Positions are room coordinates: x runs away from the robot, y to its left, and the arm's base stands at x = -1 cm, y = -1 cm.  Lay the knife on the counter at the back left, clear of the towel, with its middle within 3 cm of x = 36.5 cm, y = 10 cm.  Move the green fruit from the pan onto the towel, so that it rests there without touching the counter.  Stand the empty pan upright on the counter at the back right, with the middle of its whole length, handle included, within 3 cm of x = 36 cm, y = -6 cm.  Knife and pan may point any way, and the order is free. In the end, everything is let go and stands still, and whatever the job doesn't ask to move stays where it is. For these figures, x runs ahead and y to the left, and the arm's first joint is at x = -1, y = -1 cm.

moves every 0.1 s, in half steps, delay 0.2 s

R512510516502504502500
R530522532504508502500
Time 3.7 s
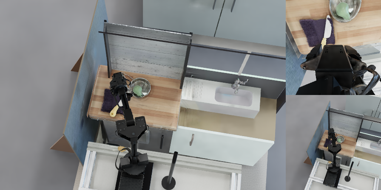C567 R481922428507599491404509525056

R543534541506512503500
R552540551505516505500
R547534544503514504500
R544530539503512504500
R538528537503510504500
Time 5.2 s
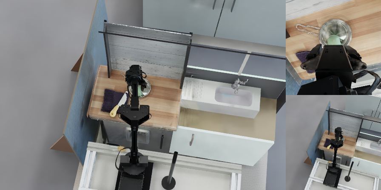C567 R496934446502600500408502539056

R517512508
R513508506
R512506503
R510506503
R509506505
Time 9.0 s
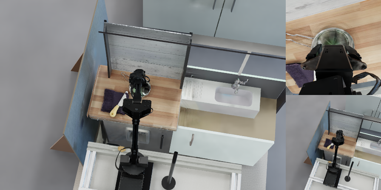C567 R499947448501600501405501532056

R502500496500462500500
R502498496500462500500
R500496500502480500460
R502498500500496500460
R502498500500500500460
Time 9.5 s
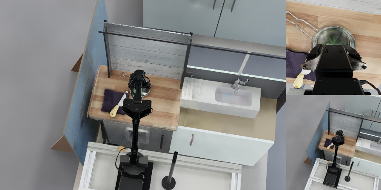C567 R499948447501600501400501499049

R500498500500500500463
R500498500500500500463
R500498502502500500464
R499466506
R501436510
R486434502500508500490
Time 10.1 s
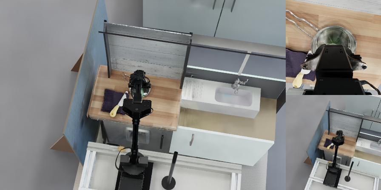C567 R499948447501600500400501499037

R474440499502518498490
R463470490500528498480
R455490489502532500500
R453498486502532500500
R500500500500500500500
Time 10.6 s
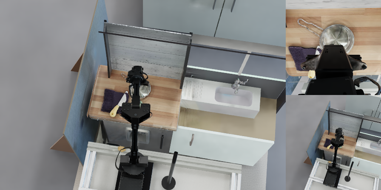C567 R496937446500600500402500518000

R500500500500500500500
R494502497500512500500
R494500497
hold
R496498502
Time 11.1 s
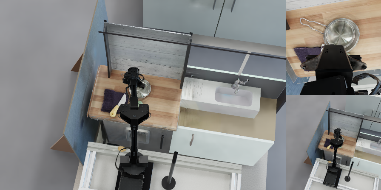C567 R493937445500600499404500527000

R516496498500514498526
R539494495500528498526
R548496490500530498518
R548498490502526498500
R535502490502520498500
R523500495500514498500
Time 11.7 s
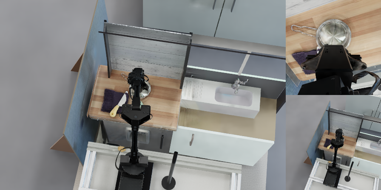C567 R497937444500600499408500540025

R519498496500512498500
R519500496500510498500
R519500496500510500500
R519500496500510500500
R519500496500510498500
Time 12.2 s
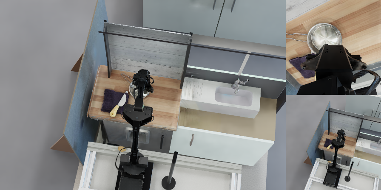C567 R503937442500600500414500551025

R519500496500510498500
R515500496500508498500
R508498499
hold
R504498500
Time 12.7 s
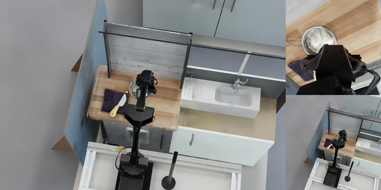C567 R507938442500600499418501557025

hold
R508512497502492500500
R513524493502486500500
R511532493498490500500
R505532495
R501528494498496500500
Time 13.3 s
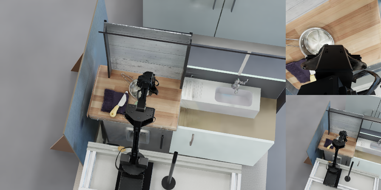C567 R509939442501600502416500554025

R499526494
R500518498
R500518498
R500520498
R500522496
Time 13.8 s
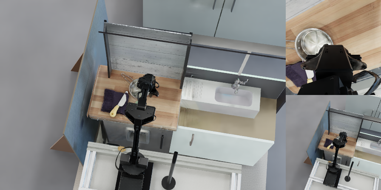C567 R509943441502600503415500553025

R500520496
R500514496498498502474
R498508498498498502474
R500506498498498500488
R500506496498500502495
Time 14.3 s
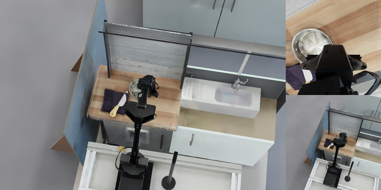C567 R509946441502600503415500552009

R500506496498500502495
R500508496498498500495
R500506498
R500504498
R498504498
R500504498
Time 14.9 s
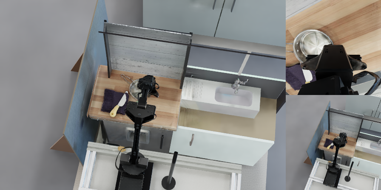C567 R509946441502600503414500552006

R500504498
R500504498
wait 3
R500478504
R501452510
R530456498500506500495
R556464487502512500495
R554474484502514500495
R558478483504514498495
R561484481504514498495
R565486482504516498495
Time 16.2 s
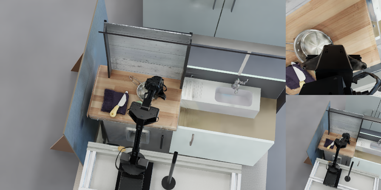C567 R518944437501600498418502557005

R541484491506510499495
R531490496506508499495
R531494496504508498495
R535494496504508498495
R532494498504506497495
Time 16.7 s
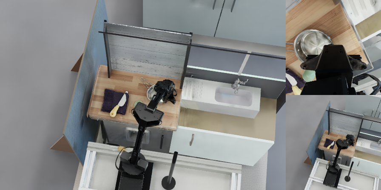C567 R528944433500600498423501563005

R522492503504506497495
R511494505
R507500507
R507504507
R505508505
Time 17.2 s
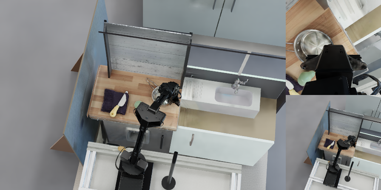C567 R533945432501600499425501566005

R503510504
R502510504
R502506502500500500526
R502506500500500500526
R502500502500500500518
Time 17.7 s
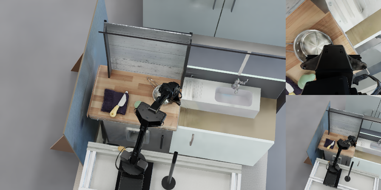C567 R534947433502600502425500566009

R503488506
R503486506
R503486506
R503488506
R502492504
R500496502
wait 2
R503466508
R507434513
R489412511
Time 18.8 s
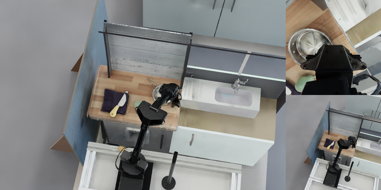C567 R533949432500600499425501567030

R468408500504496498500
R446442494502492498518
R426478493502490498518
R419500486500488500510
R421502487500488500500
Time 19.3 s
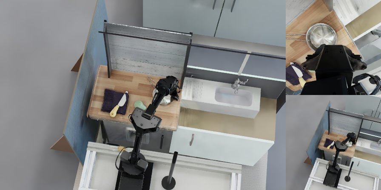C567 R528932432501600501425500566042

R423502491502488500500
R421506491502488500500
R421506491502488500500
R419504490502486500500
R421504491502488500500
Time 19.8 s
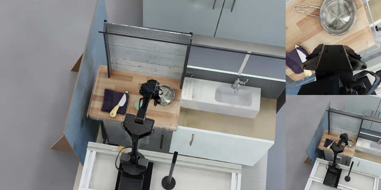C567 R510933428500600499420501560047

R421504489500488498500
R419504488500486498500
R423502489502486500500
R427502489502488500500
R435502490502490500500
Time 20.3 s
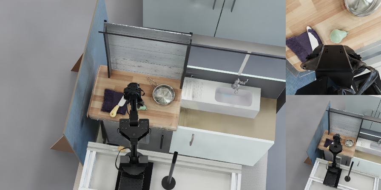C567 R492934426501600499415501553047

R445502491502488500500
R455504491502492500500
R466504494
R474508495500494500500
R476510497
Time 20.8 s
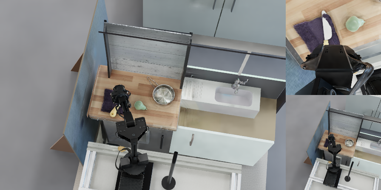C567 R479935424501600500412500548047

R478512495
R482512496
R483512494498496498500
R483514494
R483512494
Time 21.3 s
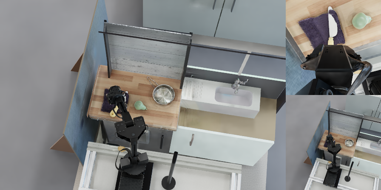C567 R475935424500600502411499546047

R488508497
R492506497
R494506497
R494506497
R496504498
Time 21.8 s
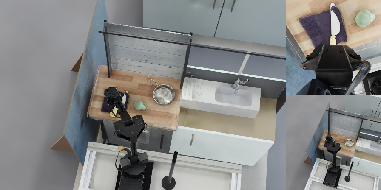C567 R473936423501600501411500545047

R496504498
R498504498
hold
hold
hold
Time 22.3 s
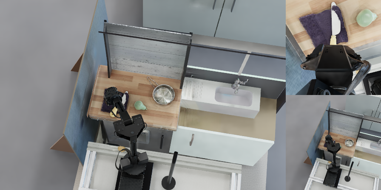C567 R472937423501600502411500545047

R498516496
R499528494
R499530494
R498522496
R500518498
R500516498
R500516500
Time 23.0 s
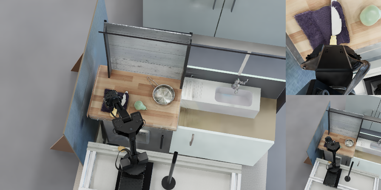C567 R472943422501600502411500545047

R500514500
R500514500
R500514498
R502508500500500500460
R502502500500500500460
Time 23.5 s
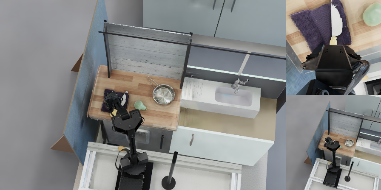C567 R471946422501600502411500545047

R500500502502500502466
R502500500500500500476
R502500500500500500476
R500500500500500500476
hold
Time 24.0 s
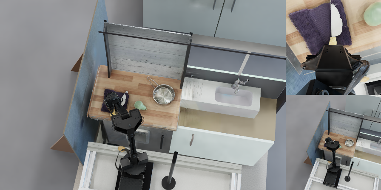C567 R472947422501600502411500545025

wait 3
R499468508
R500438514
R501450522
R502470532506500503490
R505488523
R506492519
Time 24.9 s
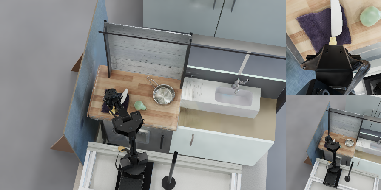C567 R471941424501600500410501544025

R506492519
R506494519
R506496517
R507496513
R505496509
